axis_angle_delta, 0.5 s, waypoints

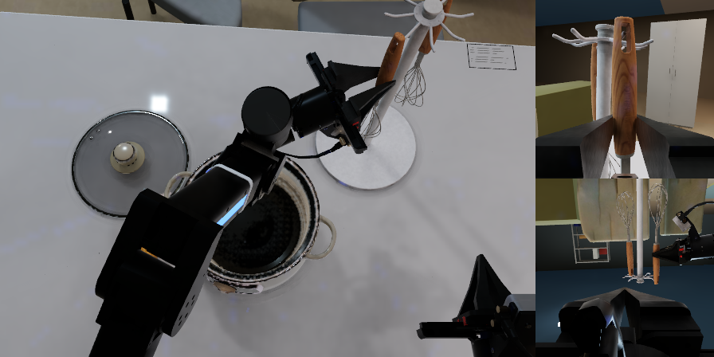R 246 -254 337, 99 -3 -10, 3 100 4, 0. L 514 -172 332, 34 -93 15, -94 -34 3, 21. Camera 146 7 914, 36 -1 -93, -4 -100 0

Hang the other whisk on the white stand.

right position: 0.0 0.0 0.0; rotation: -0.52 -0.85 0.05 0.1
left position: 0.8 -1.0 -0.4; rotation: -0.05 0.09 0.99 0.1; gripper: 0.0
